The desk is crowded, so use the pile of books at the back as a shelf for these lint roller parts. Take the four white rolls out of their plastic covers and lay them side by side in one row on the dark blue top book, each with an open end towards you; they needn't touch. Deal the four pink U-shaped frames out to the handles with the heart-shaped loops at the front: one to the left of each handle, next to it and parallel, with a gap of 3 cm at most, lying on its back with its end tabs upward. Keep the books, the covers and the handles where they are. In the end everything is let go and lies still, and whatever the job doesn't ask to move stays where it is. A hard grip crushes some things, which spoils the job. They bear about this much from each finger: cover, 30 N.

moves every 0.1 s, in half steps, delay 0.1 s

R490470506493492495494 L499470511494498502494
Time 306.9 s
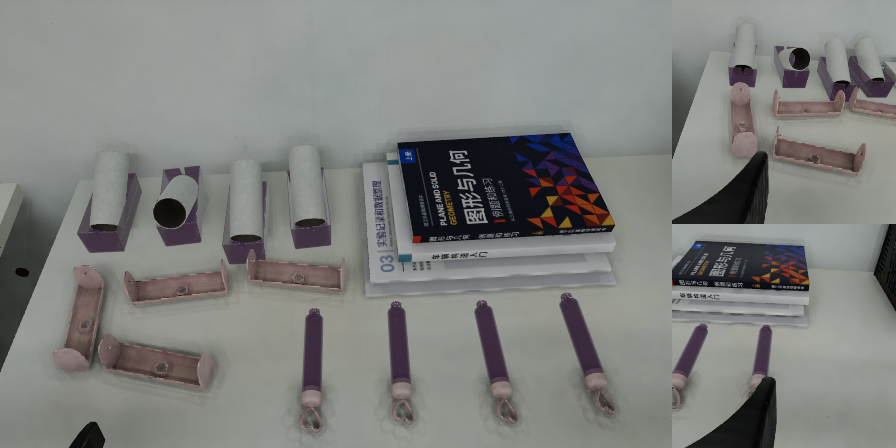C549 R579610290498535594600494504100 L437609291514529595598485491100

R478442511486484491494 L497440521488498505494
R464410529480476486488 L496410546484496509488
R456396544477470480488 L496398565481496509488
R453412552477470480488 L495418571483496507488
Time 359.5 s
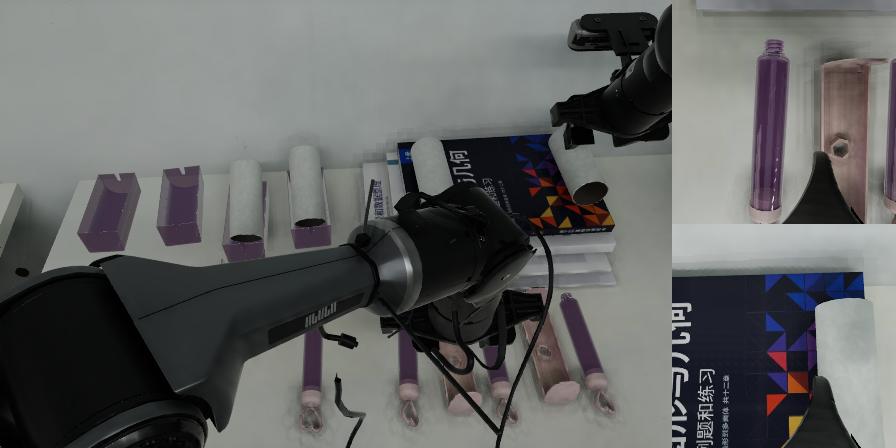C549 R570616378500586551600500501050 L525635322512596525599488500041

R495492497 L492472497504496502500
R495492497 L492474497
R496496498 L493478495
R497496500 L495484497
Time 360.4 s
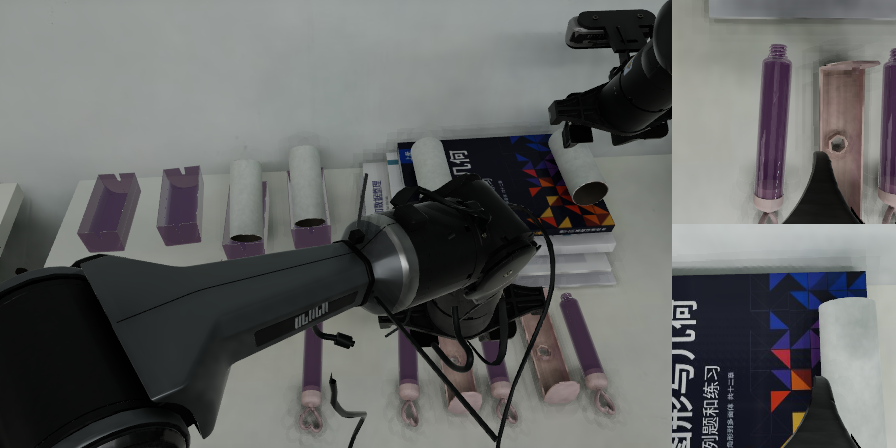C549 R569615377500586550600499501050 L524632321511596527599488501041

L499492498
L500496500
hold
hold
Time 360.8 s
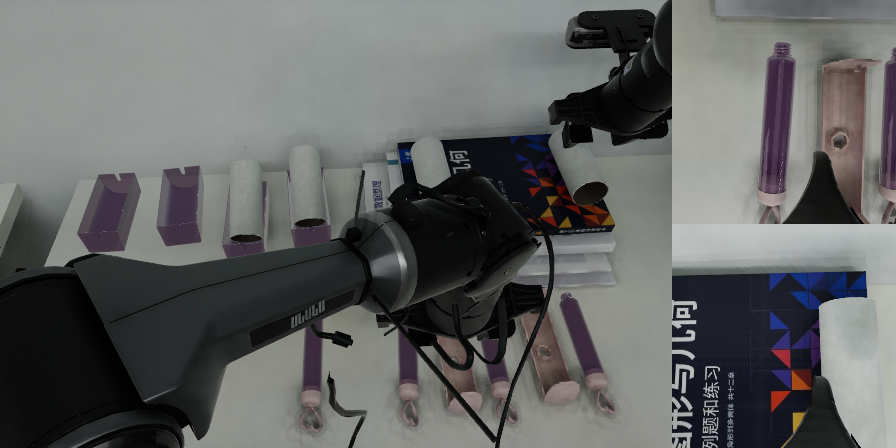C549 R569615377500586550600499501050 L524631321511596527599489502041

hold
R477496510507502499500 L478498509499492498500
R453490520514504495500 L456496517497482500500
R432484528520506496509 L433496527494472500508
R423482533523506496509 L418500534492466499508
R421486535523504499505 L413502531489462499500
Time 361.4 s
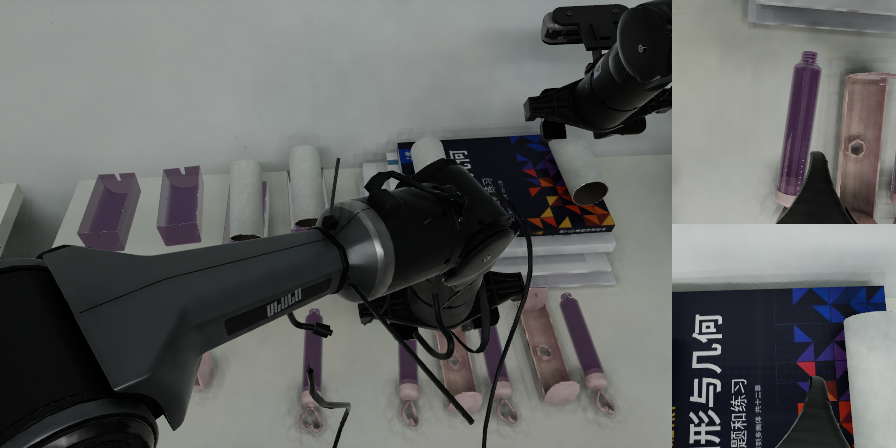C549 R562613379503583556600497499056 L518629324509596527599488510046

R421492532523504499500 L413504526487462498500
R420498527521502503500 L412504518487462498500
R419500526521500503500 L413504516489462496500
R416504523520498504500 L411504511489460496500
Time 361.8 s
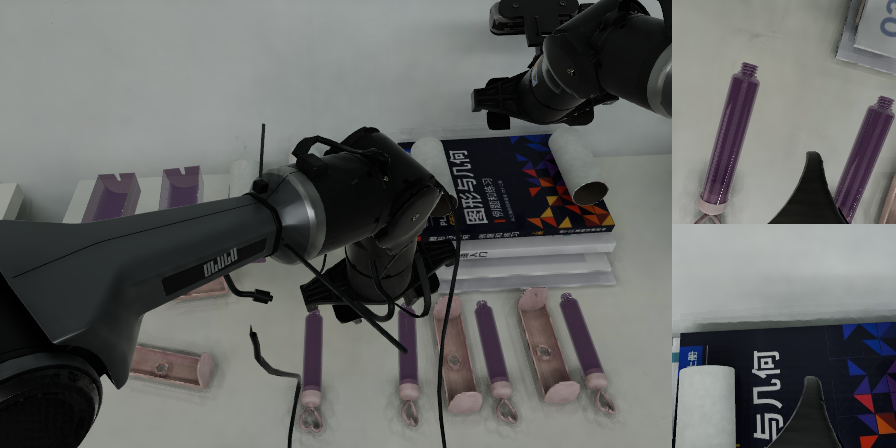C549 R549611384505576565600496497058 L504629329504597524595489530048

R414506520518498505500 L412504508488460495500
R413510516517496507500 L412504506488458495500
R413510513517496507500 L412504503488458495500
R414512509515494508500 L411506498489458496500
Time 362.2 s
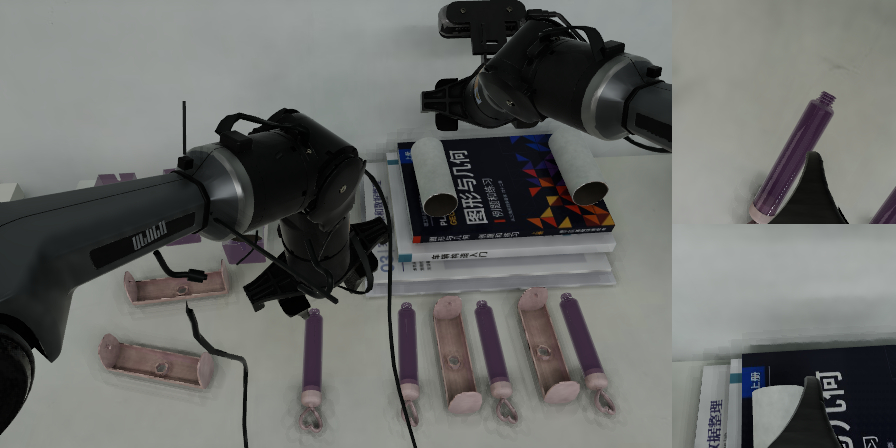C549 R535611386503569572600499497058 L491628331501598520586489550048

R413514507515492508500 L413506494488458495500
R413516504514492509500 L413506489488456495500
R413518501514492509500 L413504486488456495500
R412522497511490509500 L413504480488454495500
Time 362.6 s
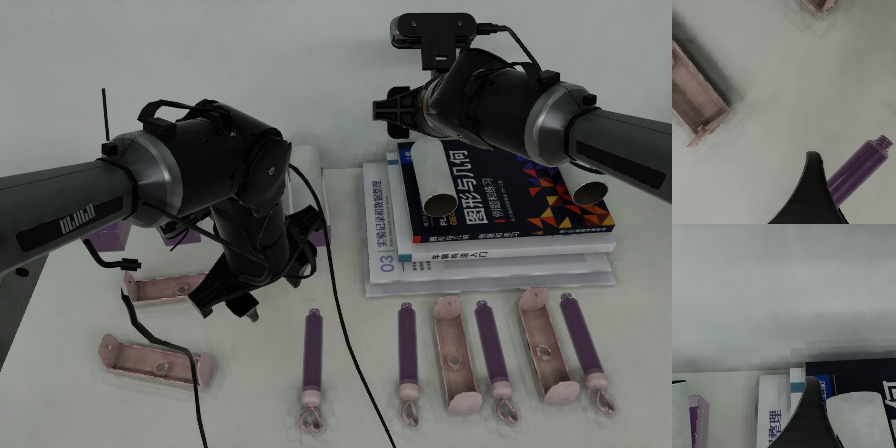C549 R521612387498563578600503500058 L477628331498599516572490569048

R414524496509490511500 L414504477488454495500
R414528493508488509500 L415504473489454494500
R416528489508488509500 L417504469489454494500
R417528485508488509500 L427506468489456494500
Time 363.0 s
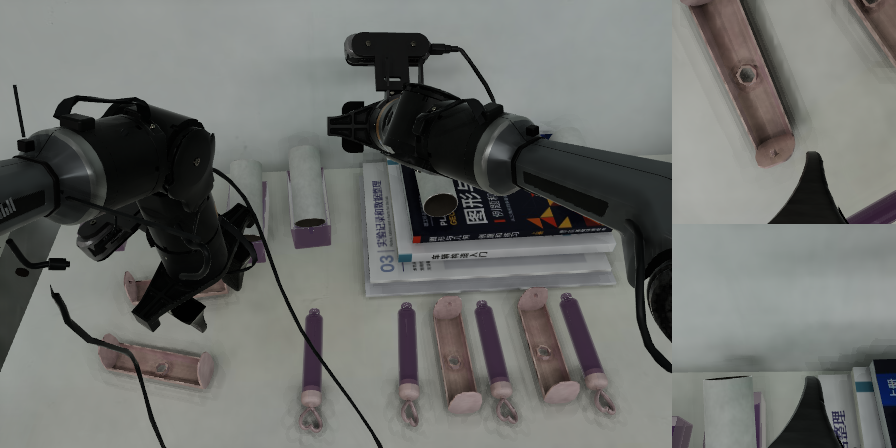C549 R507614386491558581600508505058 L463627329497599511553492585048

R426528485505490509500 L441506472490462495500
R440524489504492507500 L458506476492472494500
R452522491502492506500 L469506480493478495500
R461520492503492503500 L476506481493482495500
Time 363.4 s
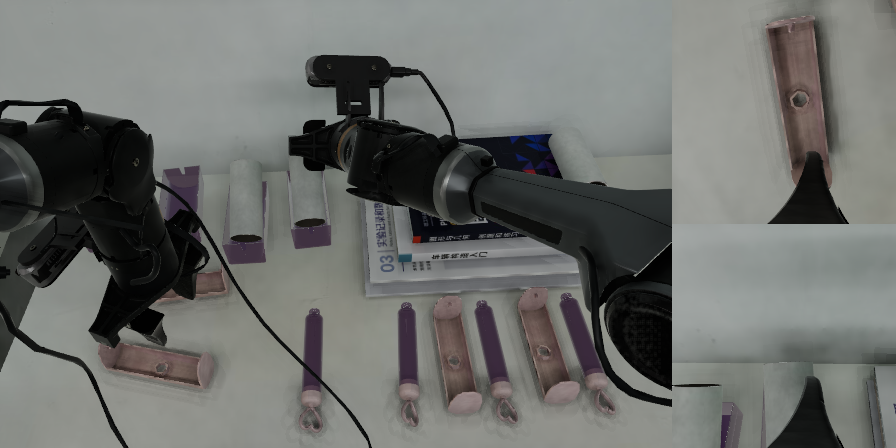C549 R496617383485554583599513510058 L454627326497600507536494593048

R465518491503494503500 L480506483495484497500
R469518492501494502500 L483506483495486497500
R473516494500494503500 L487506485495488497500
R479516494 L491506487495490497500
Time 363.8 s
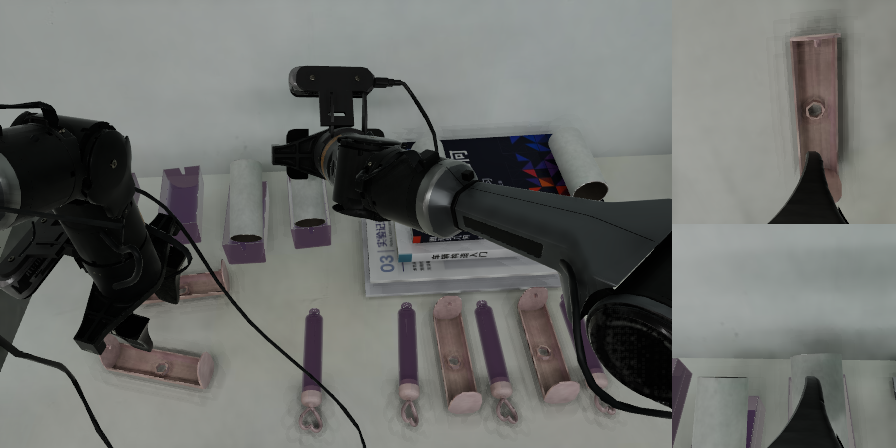C549 R491618382482553583598515512058 L450627324498600506530495595048

R479516494 L491506487495490497500
R479516494501494502500 L491506487495490497500
R478516493 L490506485495488497500
R485516495 L492506488496490495500
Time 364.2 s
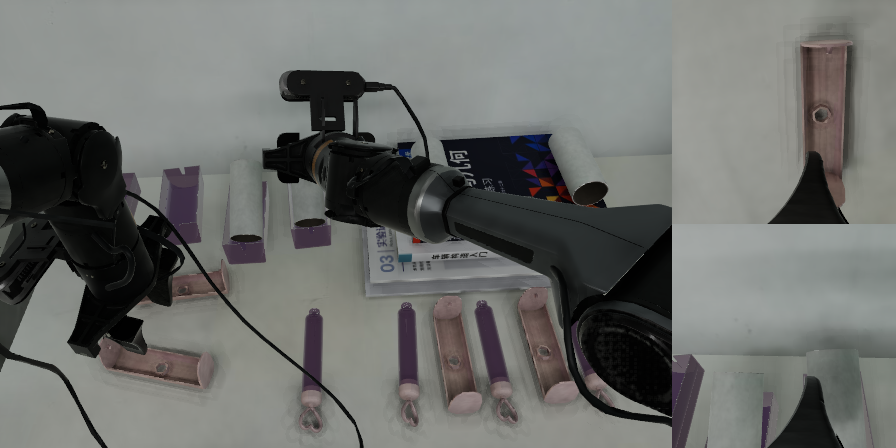C549 R488618381480552583598516514058 L449627324498600505526496596048

R490518495 L495506488496494495500
R495518497 L498506491497496497500
R496516498 L499506493
R496516498 L500506494
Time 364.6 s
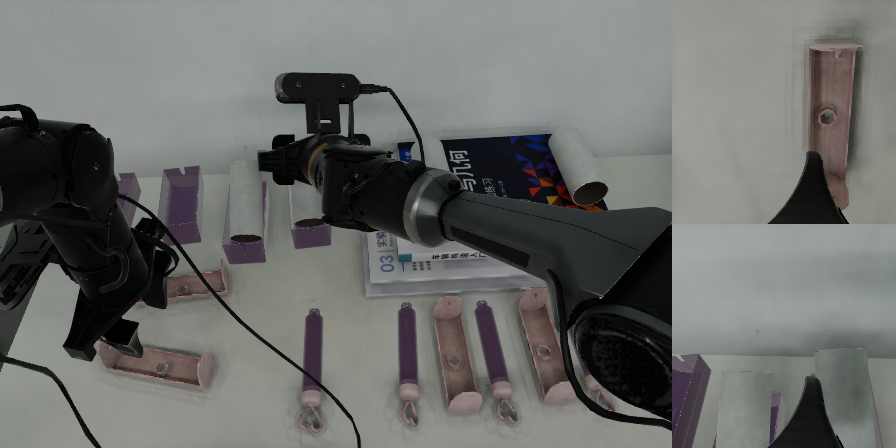C549 R487618381479551583598516514058 L448627323498600505524496597048

R496516498 L500506494
R496514498 L500504497
R499508498
R500504500
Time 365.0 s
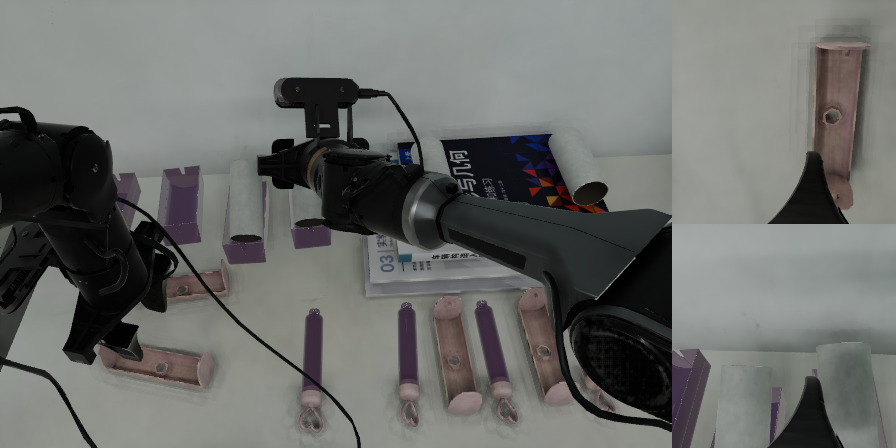C549 R486620381479552583598516515058 L448627322499600504523497597048

hold
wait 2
R502520520497502500500 L502526506
R504540541495504497500 L503552513
R502550554495506497500 L502574509
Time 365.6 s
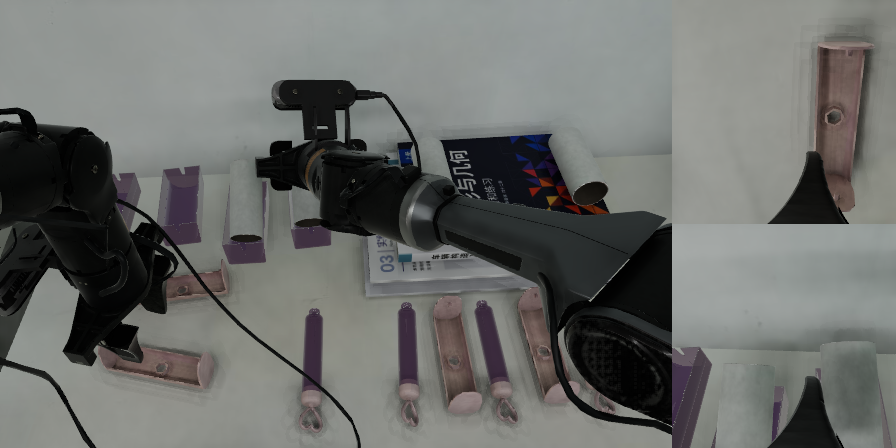C549 R485622382478552583597516516058 L448629322499600503523497597048

R507552560495508497500 L501582507
R510544550497506497500 L501574502
R506534540 L503568503
R502522527497502500494 L503552503502500499494
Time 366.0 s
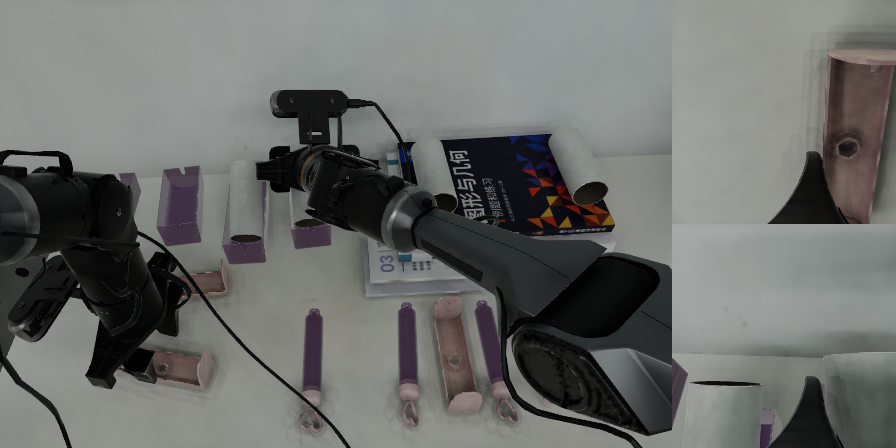C549 R484631390480554582598515514058 L448641322499600503523498597048

R503512519497502500494 L503540503502500499494
R506506510497504500488 L501524502502500499488
R509500508498504501488 L501514502502500499488
R508496506498502501488 L501512502500500500488
